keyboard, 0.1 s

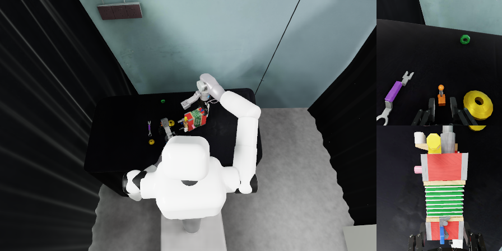R 93 1119 728, 0 100 0, -48 0 88, 60. L -176 1256 682, -37 45 82, 91 0 41, 29. Camera 1278, 0 88 48, 100 0 0

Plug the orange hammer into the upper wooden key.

R> x40 L> a1 f1 w2
